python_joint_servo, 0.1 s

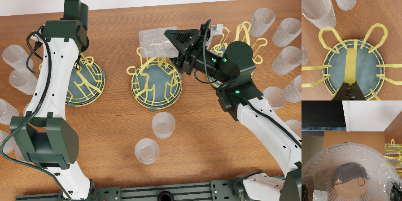R joints 16 81 51 30 -39 91, 376 -27 335, 58 82 0, 0 0 -100, 76. L joints -6 111 105 -70 -31 -62, 423 295 213, 26 49 -83, 87 -49 -1, 5. Camera 15 32 903, 34 0 -94, -6 -100 -2
right.servo_j([0.281, 1.408, 0.883, 0.518, -0.676, 1.583])
right.gripper.move(0.076)
left.servo_j([-0.100, 1.937, 1.830, -1.218, -0.547, -1.082])
left.gripper.move(0.005)

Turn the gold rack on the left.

right.gripper.move(0.035)
left.servo_j([-0.112, 1.955, 1.852, -1.240, -0.573, -1.161])
left.gripper.move(0.000)
